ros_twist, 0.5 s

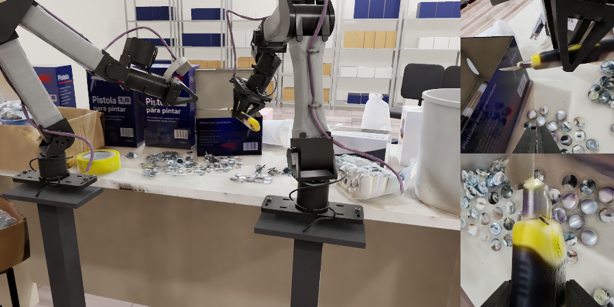R 332 -70 160, 4 49 -87, 70 -64 -32, 27. L 278 51 212, 60 -72 -36, -80 -57 -19, 0. Camera -741 -349 392, 92 26 -30, 27 -96 0

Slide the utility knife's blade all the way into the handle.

right_twist: {linear: {x: -0.024, y: 0.032, z: 0.010}, angular: {x: 0.08, y: 0.02, z: 0.06}}
right_gripper: {position: 0.022}
left_twist: {linear: {x: 0.012, y: -0.015, z: -0.007}, angular: {x: 0.00, y: 0.01, z: -0.01}}
left_gripper: {position: 0.000}
